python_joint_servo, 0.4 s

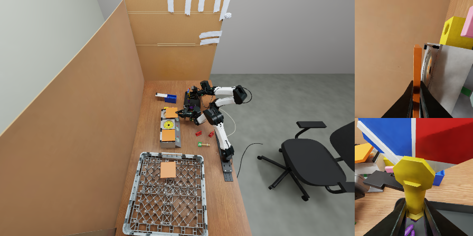R joints -40 45 17 -4 -36 -20, 258 -340 152, 90 0 -43, -1 -100 0, 23. L joints -60 139 69 73 -52 85, 385 -152 130, 99 -14 5, 3 -16 -99, 8. Camera 379 622 1060, 0 -61 -79, -100 0 0
right.servo_j([-0.699, 0.787, 0.290, -0.063, -0.630, -0.356])
right.gripper.move(0.023)
left.servo_j([-1.050, 2.417, 1.207, 1.282, -0.903, 1.481])
left.gripper.move(0.008)

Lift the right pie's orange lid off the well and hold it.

right.servo_j([-0.702, 0.789, 0.296, -0.054, -0.636, -0.358])
right.gripper.move(0.000)
left.servo_j([-1.049, 2.426, 1.206, 1.228, -0.909, 1.584])
left.gripper.move(0.000)
